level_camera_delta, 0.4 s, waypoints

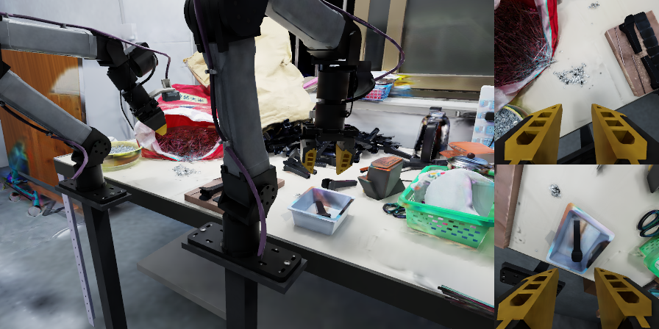R 159 220 605, -1 100 -1, 100 1 -8, 45. L -241 195 857, 44 87 24, 49 -1 -87, 35. Camera 337, 0 33 94, 100 0 0

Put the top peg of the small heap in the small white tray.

R495471490501501500505 L500500500500500500501
